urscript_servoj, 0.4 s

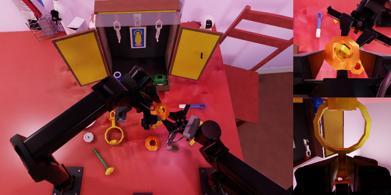R joints 28 60 14 46 -31 0, 232 -70 206, 48 88 -1, -88 48 0, 14. L joints -48 101 101 -59 25 -146, 235 -63 241, -1 -63 -78, -100 -2 2, 66. Camera -5 -4 861, 43 -2 -90, 0 -100 2
servoj([0.4973, 1.0551, 0.2492, 0.8014, -0.5485, -0.0043]) # right
rq_move(214) # right
servoj([-0.8421, 1.7612, 1.7666, -1.0351, 0.4410, -2.5540]) # left
rq_move(64) # left

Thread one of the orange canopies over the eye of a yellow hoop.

rq_move(255) # right
servoj([-0.8432, 1.7523, 1.7441, -1.0187, 0.4345, -2.5516]) # left
rq_move(184) # left
